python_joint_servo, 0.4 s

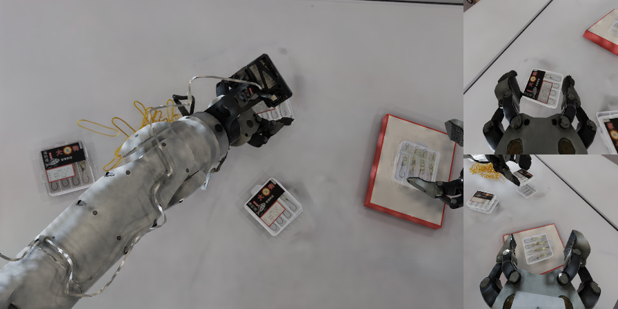R joints -63 -14 22 -102 -50 -7 -18, 373 -228 90, 60 68 -41, 78 -60 16, 101. L joints 58 -64 -33 -77 68 -10 -3, 474 8 58, 57 -70 -42, -81 -56 -16, 84. Camera 152 200 883, 26 -15 -95, -4 -99 14
right.servo_j([-1.103, -0.239, 0.387, -1.774, -0.870, -0.119, -0.319])
right.gripper.move(0.101)
left.servo_j([1.016, -1.116, -0.570, -1.346, 1.185, -0.168, -0.059])
left.gripper.move(0.084)

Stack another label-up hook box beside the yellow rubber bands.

right.gripper.move(0.102)
left.servo_j([1.080, -0.954, -0.606, -1.463, 1.150, -0.197, -0.020])
left.gripper.move(0.060)
